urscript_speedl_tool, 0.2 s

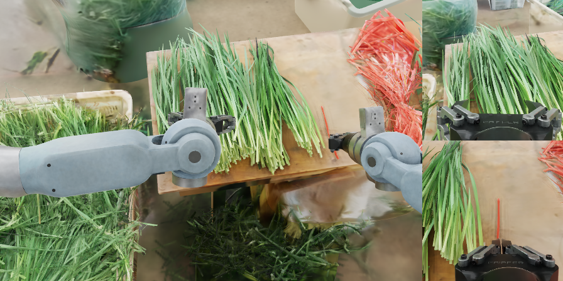R 311 886 485, -6 81 59, 99 0 11, 4. L -17 775 480, 5 74 67, 100 0 -7, 99. Camera 913, 0 88 47, 100 0 0

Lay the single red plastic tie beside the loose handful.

speedl(in_tool([0.000, 0.000, 0.000, 0.00, 0.00, 0.00]), a=5) # right
rq_move(255) # right
speedl(in_tool([0.000, 0.000, 0.000, 0.00, 0.00, 0.00]), a=5) # left
rq_move(11) # left
